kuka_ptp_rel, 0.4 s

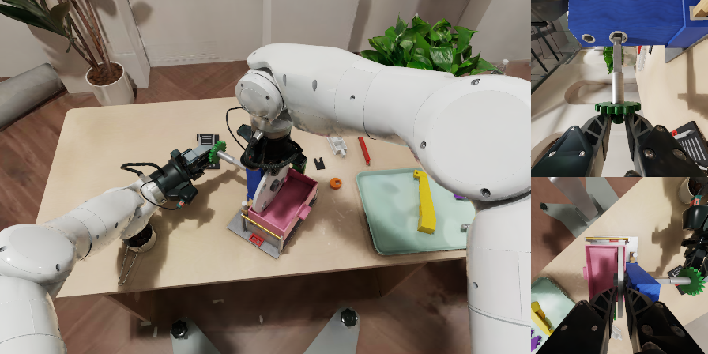R joints 27 -87 -47 -68 40 -10 63, 495 -15 201, 2 -1 -100, 59 81 0, 8. L joints 19 -59 43 -46 6 -26 59, 602 126 129, 63 -78 0, 0 0 -100, 16. Camera 83 16 816, 53 -2 -85, -5 -100 0

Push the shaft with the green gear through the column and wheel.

R: PTP_REL {A1 0.04, A2 0.00, A3 -0.02, A4 -0.08, A5 -0.01, A6 0.06, A7 -0.07}
R: GRIP(0.0)
L: PTP_REL {A1 -0.64, A2 0.69, A3 0.02, A4 -3.05, A5 0.07, A6 2.13, A7 -0.43}
L: GRIP(0.0)
